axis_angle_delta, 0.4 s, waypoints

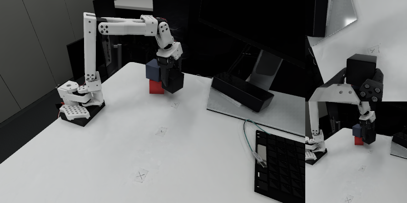R 202 167 82, 26 22 -94, -34 -89 -31, 50. Camera 326 -288 353, -31 72 -62, 92 39 -1

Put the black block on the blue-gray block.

position: -1.6 1.2 8.7; rotation: 0.62 -0.70 0.34 7.5; gripper: 4.0
